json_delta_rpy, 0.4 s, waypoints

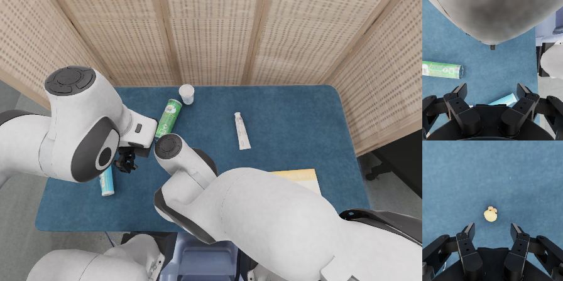R 315 132 102, -1 0 -100, -100 0 1, 61. L 321 249 309, -4 3 -100, -100 2 4, 85. Camera 183 6 877, 35 6 -94, 16 -99 0

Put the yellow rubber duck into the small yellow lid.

{"right": {"position": {"x": 0.0, "y": 2.7, "z": -18.3}, "rotation": {"roll": 0.0, "pitch": -0.1, "yaw": 0.0}}}
